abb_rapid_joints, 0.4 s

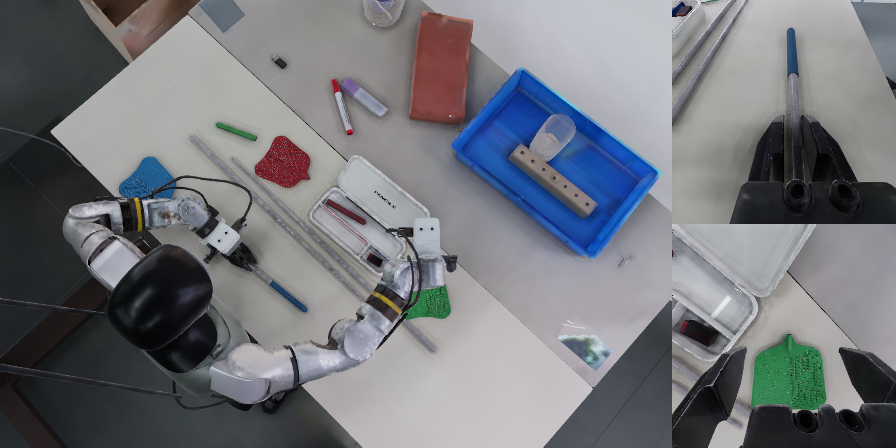R joints -67 -43 41 47 2 48 61, 385 -233 57, 26 10 -96, 64 -76 9, 81. L joints -5 51 -36 -12 -16 -2 -47, 160 37 10, 3 -87 -49, -100 -4 0, 13. Camera 65 -269 1431, 19 16 -97, 65 -76 1
T_ROB_R: MoveAbsJ [-67.0,-42.6,41.2,46.6,2.4,48.0,60.8], vmax, fine, tool0;
T_ROB_R: g_MoveTo 80.7;
T_ROB_L: MoveAbsJ [-4.8,51.0,-36.1,-11.8,-15.9,-2.2,-47.4], vmax, fine, tool0;
T_ROB_L: g_MoveTo 13.4;

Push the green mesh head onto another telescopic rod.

T_ROB_R: g_MoveTo 81.0;
T_ROB_L: MoveAbsJ [-5.0,53.0,-34.8,-17.3,-17.9,2.4,-47.0], vmax, fine, tool0;
T_ROB_L: g_MoveTo 14.7;
